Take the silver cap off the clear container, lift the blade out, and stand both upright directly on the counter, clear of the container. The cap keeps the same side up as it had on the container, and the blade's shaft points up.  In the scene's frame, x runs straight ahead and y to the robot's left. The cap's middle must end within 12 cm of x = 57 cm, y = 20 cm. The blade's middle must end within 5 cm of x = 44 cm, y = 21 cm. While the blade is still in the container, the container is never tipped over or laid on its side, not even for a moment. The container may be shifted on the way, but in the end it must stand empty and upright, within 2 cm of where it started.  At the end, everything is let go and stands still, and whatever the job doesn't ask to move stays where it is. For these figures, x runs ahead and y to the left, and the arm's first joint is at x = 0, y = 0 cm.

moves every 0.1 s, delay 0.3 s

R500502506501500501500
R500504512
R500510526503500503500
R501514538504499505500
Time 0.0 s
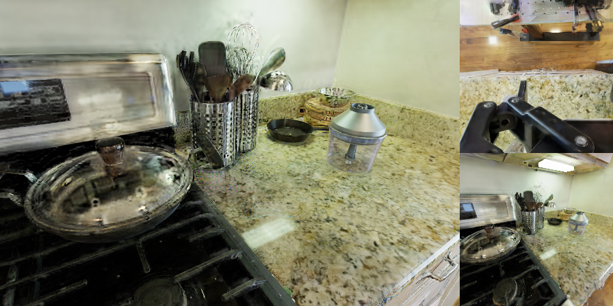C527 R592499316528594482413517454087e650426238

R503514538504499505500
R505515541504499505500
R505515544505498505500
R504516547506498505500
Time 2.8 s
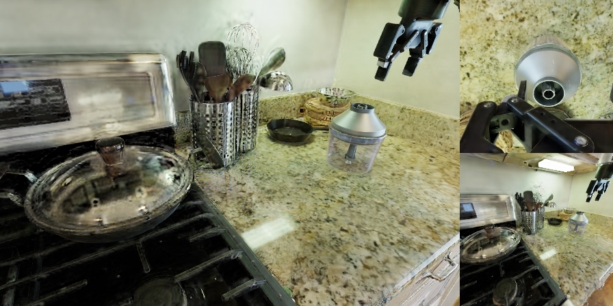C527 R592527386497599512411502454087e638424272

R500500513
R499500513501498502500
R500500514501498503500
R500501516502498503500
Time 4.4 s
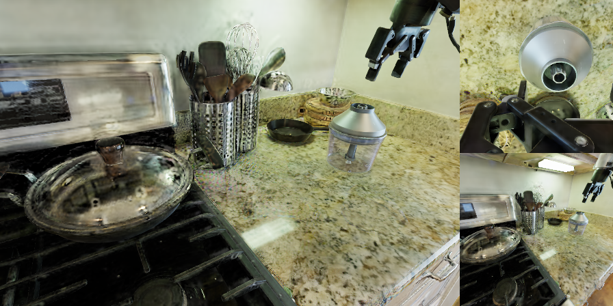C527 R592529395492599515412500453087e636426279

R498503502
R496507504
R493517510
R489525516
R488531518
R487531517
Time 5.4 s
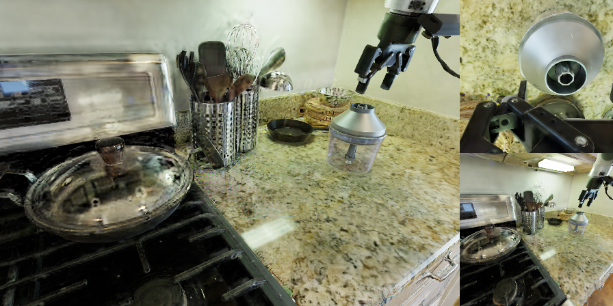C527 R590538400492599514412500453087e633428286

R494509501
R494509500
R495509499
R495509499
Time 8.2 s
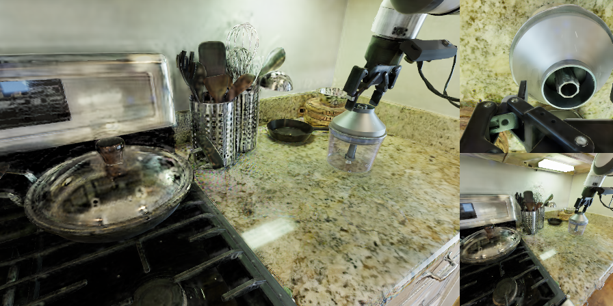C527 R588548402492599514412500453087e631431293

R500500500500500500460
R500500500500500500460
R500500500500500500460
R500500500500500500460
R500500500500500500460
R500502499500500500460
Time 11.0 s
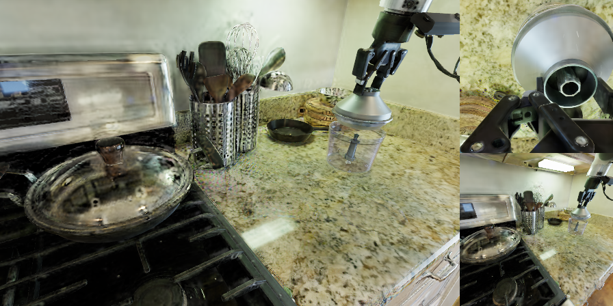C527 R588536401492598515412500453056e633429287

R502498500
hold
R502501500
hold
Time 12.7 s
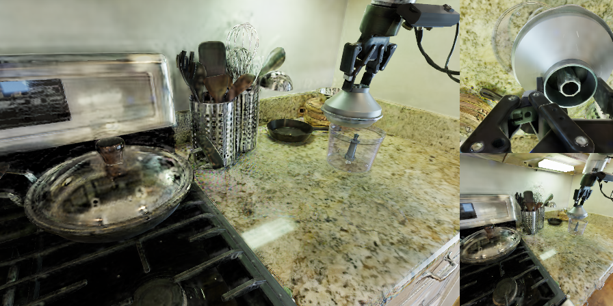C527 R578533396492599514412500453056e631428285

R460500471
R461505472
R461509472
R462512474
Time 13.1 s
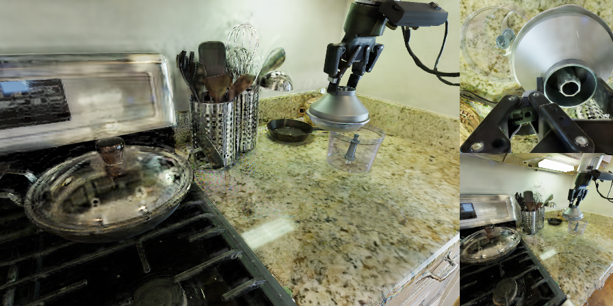C527 R566533388492599514412500453056e630428283

R464521477
R465529481
R467536484
R470543487
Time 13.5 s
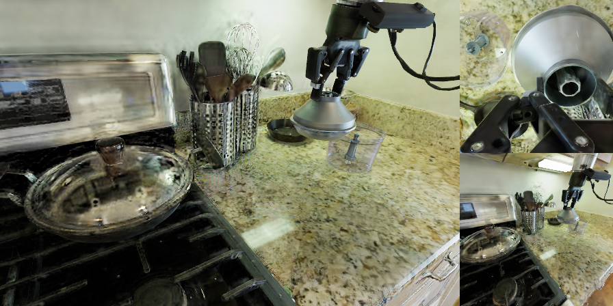C527 R555535379493599514412500453056e628428282

R472546489
R475545491
R479544493
R483540496
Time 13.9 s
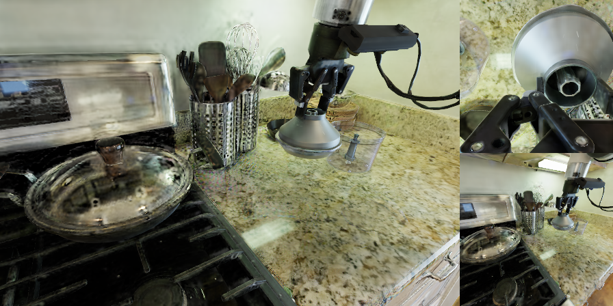C527 R547543374493599514412501453056e624429284

R487535497
R489529498
R491524499
R492520500
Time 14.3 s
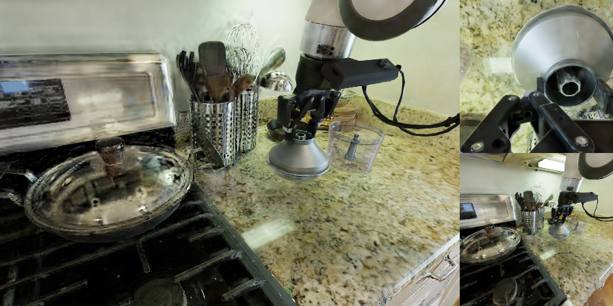C527 R543555371493599514412501453056e620432289

R493518500
R494516500
R494514500
R495514501
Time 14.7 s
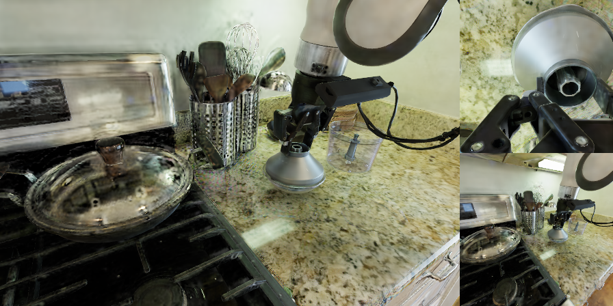C527 R541562371493599514411501453056e618435292

R495514501
R495513501
R495511501501500501523
R495508500501500501523
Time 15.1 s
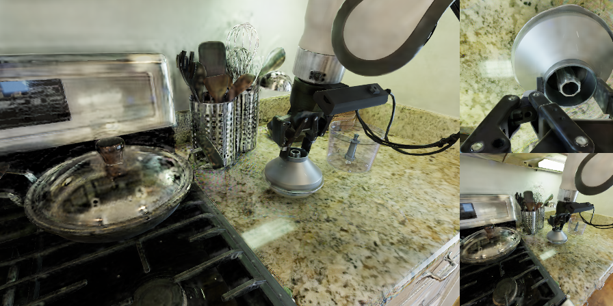C527 R541564371493599514412500453056e617436294

R495506501501500501523
R495505501501500502516
R495506501501500501507
R496506500
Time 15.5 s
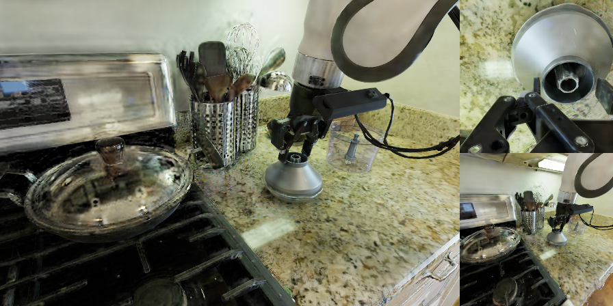C527 R541566371493599514411500453067e616436294

R498506499
R499505499
R500503500
hold
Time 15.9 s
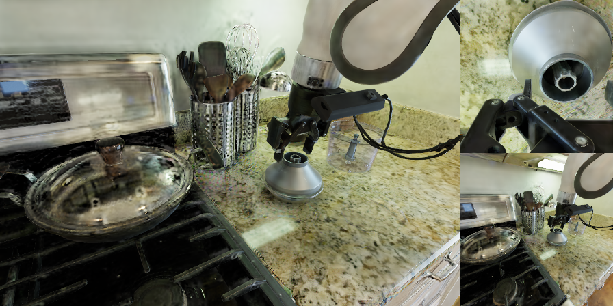C527 R540566371492599515412500453079e615436294

hold
hold
hold
hold
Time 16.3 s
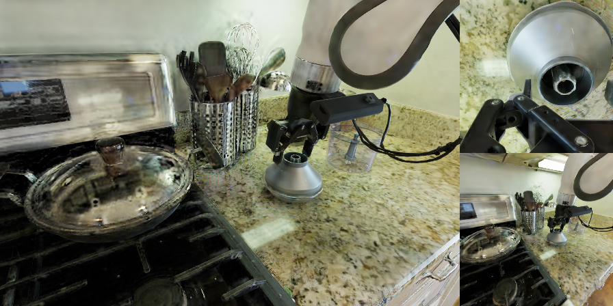C527 R540568371492599515411500453079e615437295

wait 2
R500493500
R500487500
R502470501
R506455502
R519454507499500500494
R530459511498499500494
R538468514
R544481516497498499494
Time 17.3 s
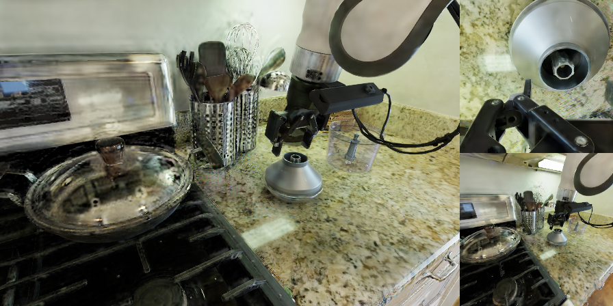C527 R539561373492598517411500454078e616435293

R546491515497498499494
R546497515497498499495
R534499507497498500500
R533498508497498500494
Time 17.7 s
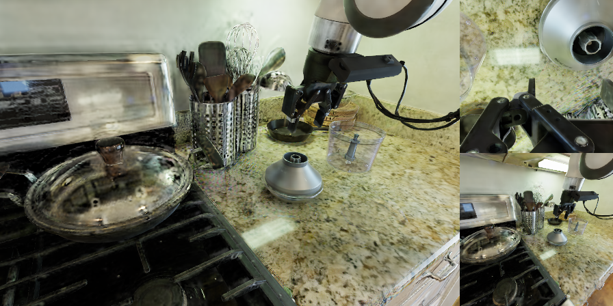C527 R547552379492598518411501455071e621432290

R534497510497498501494
R539496514498498501495
R532496509498498501500
R533496510498498501494
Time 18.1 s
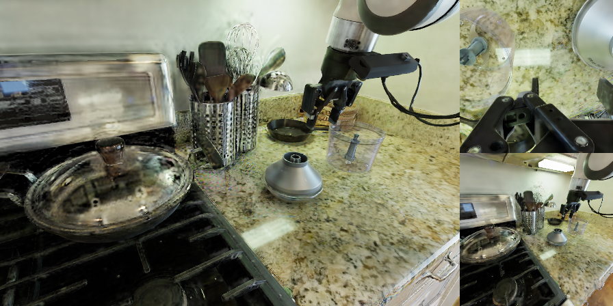C527 R560552386493598517411501455062e624432291

R533497511498497501494
R536497513498497501495
R530497510498498501500
R526497509
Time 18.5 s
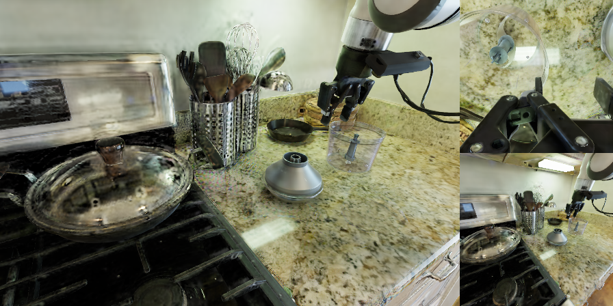C527 R570552392493598517411501455056e627432292

R521497507498498501500
R518497507498497501500
R516497506498497501500
R513497506498498501500
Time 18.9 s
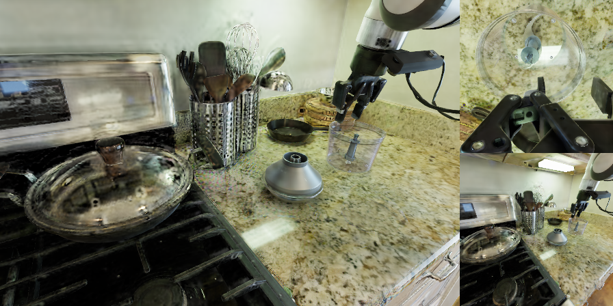C527 R578552397493598517411501455054e629432293

R510497504498498502500
R506498502498498502500
R505498502498498502494
R505498502498498501494
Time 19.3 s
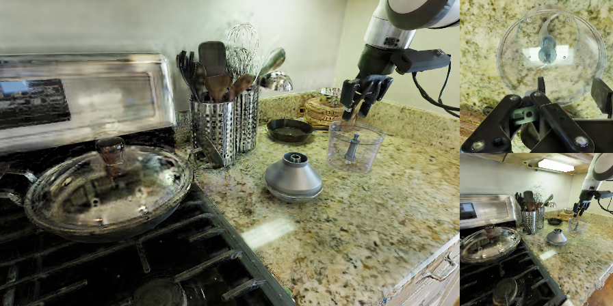C527 R584552400494598517411502455054e630432293

R507498503498498501495
R508499504498498501500
R506499503497498501500
R503500501497498501500
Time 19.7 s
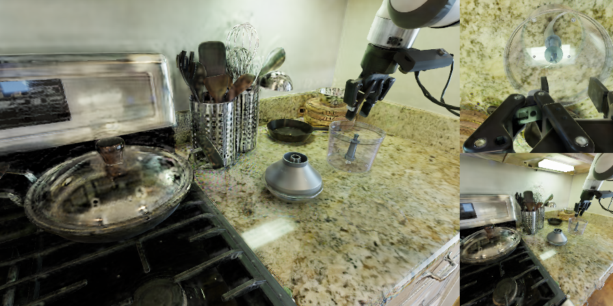C527 R586551401493598517411502455048e630432294

R501500500497498502500
R500501499497497502500
R500501499497497501500
R500501499497498501500
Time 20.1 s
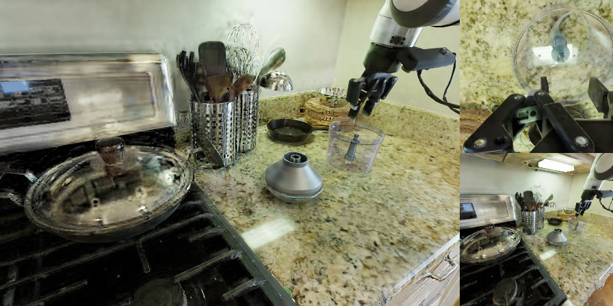C527 R588551402494598517411502455048e631432294

hold
hold
hold
R498500500
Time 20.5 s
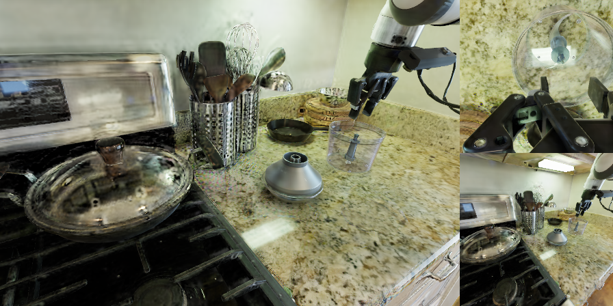C527 R588551402493598516411501454048e631432294

hold
hold
hold
hold
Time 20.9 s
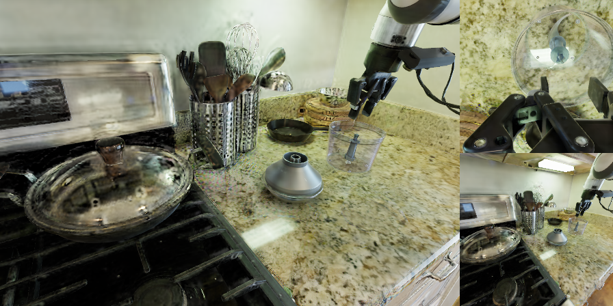C527 R588551402492599514412500453048e631432295

hold
R500506499
R500513498
R500527498
R500535498
R500536499
R500534499
